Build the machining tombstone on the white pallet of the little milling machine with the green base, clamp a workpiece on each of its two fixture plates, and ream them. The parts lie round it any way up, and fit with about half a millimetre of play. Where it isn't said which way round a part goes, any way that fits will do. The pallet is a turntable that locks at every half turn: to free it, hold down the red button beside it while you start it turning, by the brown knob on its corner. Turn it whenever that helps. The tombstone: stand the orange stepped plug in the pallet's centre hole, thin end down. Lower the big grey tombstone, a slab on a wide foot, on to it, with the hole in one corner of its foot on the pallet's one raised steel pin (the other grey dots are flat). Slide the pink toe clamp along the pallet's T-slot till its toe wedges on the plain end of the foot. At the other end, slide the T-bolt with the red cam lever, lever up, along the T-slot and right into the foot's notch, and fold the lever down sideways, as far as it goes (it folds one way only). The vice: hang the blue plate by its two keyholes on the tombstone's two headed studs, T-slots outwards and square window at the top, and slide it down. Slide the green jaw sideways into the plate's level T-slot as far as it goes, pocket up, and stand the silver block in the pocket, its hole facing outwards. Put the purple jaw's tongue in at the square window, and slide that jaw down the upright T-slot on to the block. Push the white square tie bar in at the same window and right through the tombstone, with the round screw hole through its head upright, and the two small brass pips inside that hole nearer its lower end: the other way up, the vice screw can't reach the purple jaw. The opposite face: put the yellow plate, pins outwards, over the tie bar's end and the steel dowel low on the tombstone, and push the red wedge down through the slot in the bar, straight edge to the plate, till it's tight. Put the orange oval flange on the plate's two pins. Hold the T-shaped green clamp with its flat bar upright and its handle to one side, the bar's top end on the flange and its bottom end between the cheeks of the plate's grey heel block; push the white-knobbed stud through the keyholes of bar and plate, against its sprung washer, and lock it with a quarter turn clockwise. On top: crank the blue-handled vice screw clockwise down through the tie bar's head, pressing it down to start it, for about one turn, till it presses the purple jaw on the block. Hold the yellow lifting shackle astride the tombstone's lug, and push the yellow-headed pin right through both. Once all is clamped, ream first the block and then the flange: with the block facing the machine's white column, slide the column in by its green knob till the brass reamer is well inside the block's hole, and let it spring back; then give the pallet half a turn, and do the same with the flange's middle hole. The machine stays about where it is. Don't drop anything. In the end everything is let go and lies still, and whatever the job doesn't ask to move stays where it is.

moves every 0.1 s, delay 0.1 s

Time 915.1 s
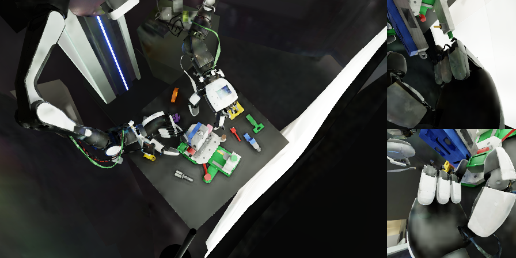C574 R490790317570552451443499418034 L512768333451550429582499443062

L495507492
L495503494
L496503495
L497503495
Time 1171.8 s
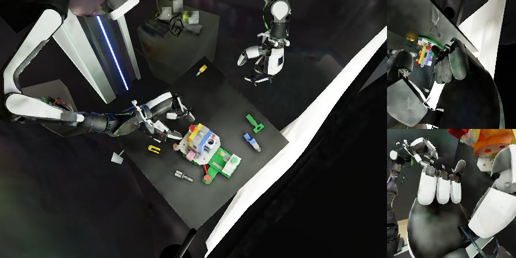C574 R493779331556579474446511416050 L547781382413525458548558435041

R476506446513497513500 L501503482491520484500
R480511440511496515500 L500503482491521484500
R489516438504494515500 L499503483491521484500
R498521439498492514500 L498503484491521484500
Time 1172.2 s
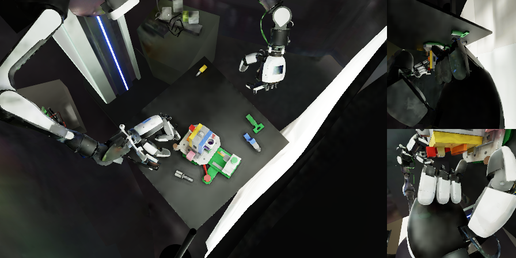C574 R483783313538592494448517416043 L548784377412543480537538415041

R510529453493491511500 L498502485491521483500
R518535465490490508500 L498502486491521483500
R517536485494493506500 L498502486490520483500
R514535500498497504500 L498502486490520484500
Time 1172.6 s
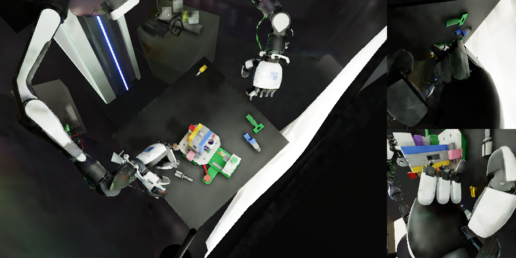C574 R484795293524596487456499410043 L550785371426567500514516402041

R509521505 L497502487490520484500
R503512505 L497502487490521483500
R501504502 L497503487490520483500
R498501499 L497503487489520483500
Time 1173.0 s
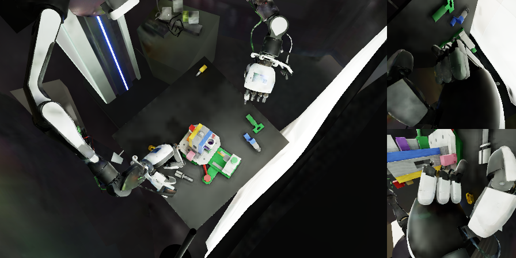C574 R487800296523597489458499409043 L551786366445583507491502400040

R498501499 L496504487489519483500
R498501499 L496505489489519482500
R499501499 L497505489489518482500
L496505488489518482500
